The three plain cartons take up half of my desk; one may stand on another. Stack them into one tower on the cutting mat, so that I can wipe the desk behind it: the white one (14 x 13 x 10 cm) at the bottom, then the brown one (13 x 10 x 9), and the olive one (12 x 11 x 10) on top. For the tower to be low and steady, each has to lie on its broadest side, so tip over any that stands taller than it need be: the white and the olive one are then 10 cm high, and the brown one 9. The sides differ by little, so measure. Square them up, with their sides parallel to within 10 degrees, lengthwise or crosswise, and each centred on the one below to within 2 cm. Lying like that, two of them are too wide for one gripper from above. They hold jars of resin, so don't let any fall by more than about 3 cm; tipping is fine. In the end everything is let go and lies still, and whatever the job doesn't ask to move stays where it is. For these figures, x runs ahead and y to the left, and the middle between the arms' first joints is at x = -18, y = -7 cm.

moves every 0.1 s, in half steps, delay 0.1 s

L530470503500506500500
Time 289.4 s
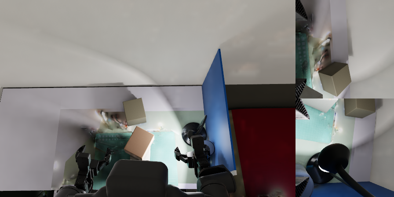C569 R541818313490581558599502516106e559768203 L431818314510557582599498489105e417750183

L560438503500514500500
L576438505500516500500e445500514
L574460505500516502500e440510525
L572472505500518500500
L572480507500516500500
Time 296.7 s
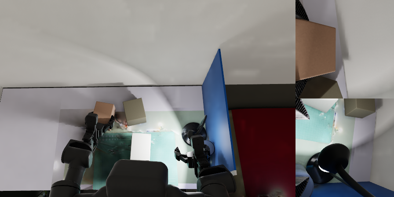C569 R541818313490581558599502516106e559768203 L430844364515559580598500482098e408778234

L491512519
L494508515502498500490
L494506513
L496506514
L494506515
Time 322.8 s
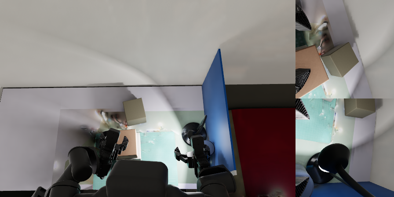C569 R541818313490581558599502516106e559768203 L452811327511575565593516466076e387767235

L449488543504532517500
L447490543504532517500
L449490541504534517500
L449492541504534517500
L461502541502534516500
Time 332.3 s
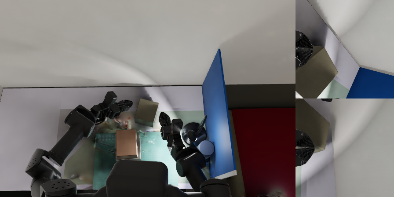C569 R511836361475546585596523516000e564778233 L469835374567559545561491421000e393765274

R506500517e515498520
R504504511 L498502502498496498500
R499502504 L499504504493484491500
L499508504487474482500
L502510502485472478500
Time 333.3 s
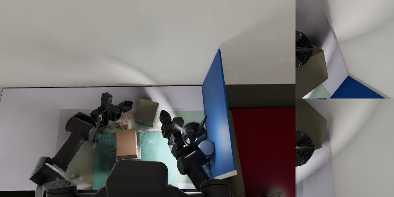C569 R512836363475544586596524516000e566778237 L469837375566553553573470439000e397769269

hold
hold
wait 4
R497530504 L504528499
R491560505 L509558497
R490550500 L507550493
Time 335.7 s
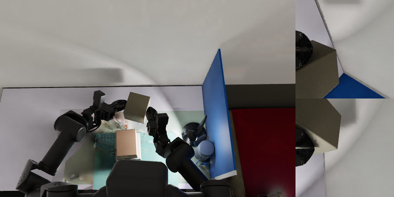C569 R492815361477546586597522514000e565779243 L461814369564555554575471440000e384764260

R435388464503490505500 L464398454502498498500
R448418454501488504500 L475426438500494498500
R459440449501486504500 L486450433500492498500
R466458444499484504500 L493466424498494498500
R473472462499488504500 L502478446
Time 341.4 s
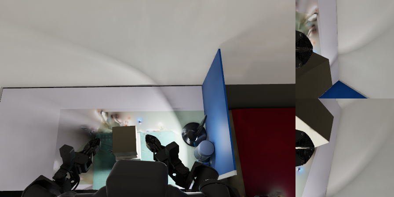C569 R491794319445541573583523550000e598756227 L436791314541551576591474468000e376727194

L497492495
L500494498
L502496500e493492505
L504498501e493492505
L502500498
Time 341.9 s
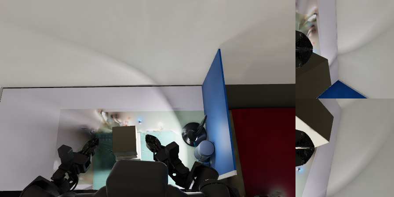C569 R491794319445540573583523550000e598756227 L436790314541550576591474468000e376725194

hold
hold
hold
hold
hold
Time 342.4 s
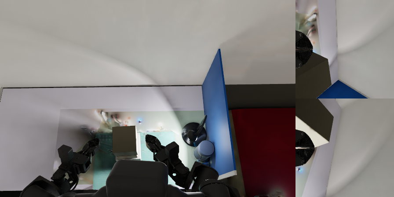C569 R491794319445540573583523550000e598756227 L436790313541551576591474468000e376725194

hold
hold
hold
hold
hold
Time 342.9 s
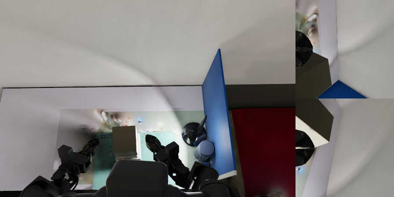C569 R491794319445540573583523550000e598756227 L436790313541551576591474468000e376725194

hold
hold
hold
hold
hold
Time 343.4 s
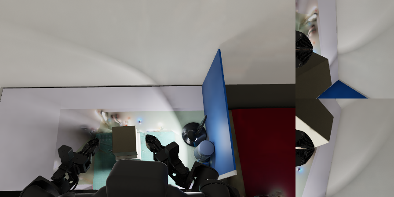C569 R491794319445540573583523550000e598756227 L436790313541551576591474468000e376725194

done
